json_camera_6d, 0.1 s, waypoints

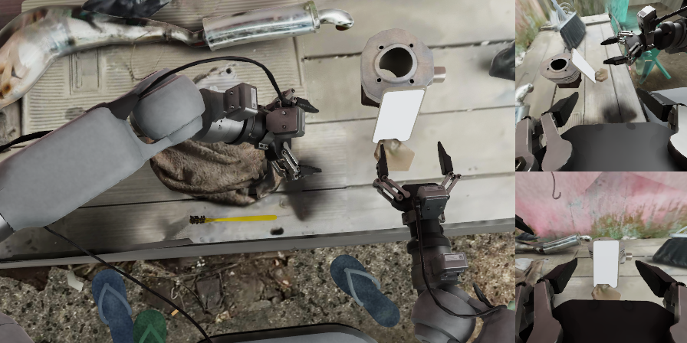R 264 -49 1017, -7 -93 37, 100 -5 4, 100. L 103 -50 982, 74 13 66, 3 98 -22, 98. Camera 1119, 0 -22 -98
{"right": {"position": [0.264, -0.049, 1.017], "rotation": [0.021, -0.370, -0.929, 0.998, -0.055, 0.044], "gripper": 0.100}, "left": {"position": [0.103, -0.050, 0.982], "rotation": [0.670, -0.180, -0.720, 0.028, 0.976, -0.218], "gripper": 0.098}}

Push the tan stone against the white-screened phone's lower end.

{"right": {"position": [0.265, -0.046, 1.020], "rotation": [0.012, -0.374, -0.927, 0.998, -0.059, 0.036], "gripper": 0.100}, "left": {"position": [0.103, -0.050, 0.982], "rotation": [0.671, -0.175, -0.720, 0.020, 0.975, -0.219], "gripper": 0.099}}
